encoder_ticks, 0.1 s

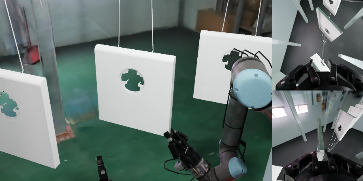R joints 103 -42 130 -135 98 -188, 545 -26 793, 70 2 71, -3 100 0, 31. L joints 69 17 30 -127 90 -118, 812 82 620, 16 -5 99, -64 76 14, 63. Camera 264 882 1495, 37 -80 -48, -90 -43 0
3222,1575,3533,515,3164,-92,31,2831,2237,2392,599,3067,703,63

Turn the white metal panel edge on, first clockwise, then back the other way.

3206,1574,3540,510,3142,-69,31,2830,2221,2394,608,3072,692,62
